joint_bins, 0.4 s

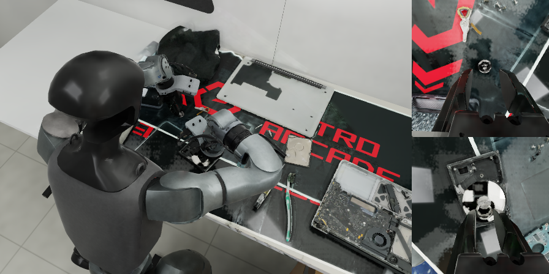R joints -76 -48 61 -12 78 72 -3, 251 -68 24, 14 24 -96, 88 -47 1, 22. L joints -80 33 -56 32 -5 51 -67, 358 84 32, 8 -28 -96, -96 -30 0, 36. Camera -205 -305 864, 50 26 -82, 47 -88 0

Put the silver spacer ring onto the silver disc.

126 134 129 134 127 128 127 36 128 128 128 128 128 128 128 109
